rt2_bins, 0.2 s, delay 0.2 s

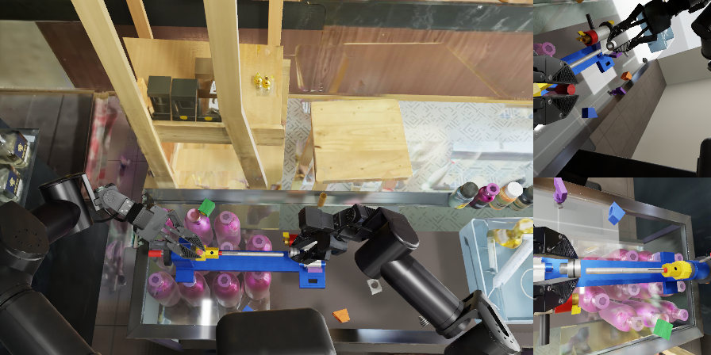R 359 -84 114, -10 54 -83, 99 1 -11, 25. L 339 163 188, -36 -77 -54, -85 51 -16, 13. Camera 52 12 1342, 39 -1 -92, 2 -100 2

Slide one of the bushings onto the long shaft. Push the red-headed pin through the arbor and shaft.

0 128 128 128 128 128 128 255 131 126 123 124 133 128 255
